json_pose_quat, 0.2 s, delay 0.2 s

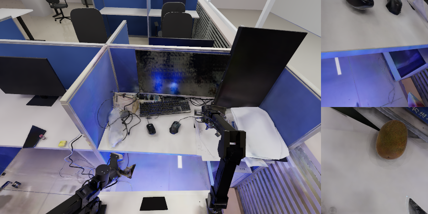R 438 -410 101, 25 -53 -81, -88 -47 3, 87. L 200 148 85, 69 -57 -45, -41 -82 40, 88. Camera -120 -9 893, 69 -3 -72, -2 -100 3
{"right": {"position": [0.438, -0.410, 0.101], "rotation": [0.171, 0.819, -0.486, 0.254], "gripper": 0.087}, "left": {"position": [0.200, 0.148, 0.085], "rotation": [0.287, 0.845, -0.092, 0.441], "gripper": 0.088}}

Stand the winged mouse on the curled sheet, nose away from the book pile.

{"right": {"position": [0.443, -0.358, 0.114], "rotation": [0.151, 0.847, -0.450, 0.240], "gripper": 0.088}}
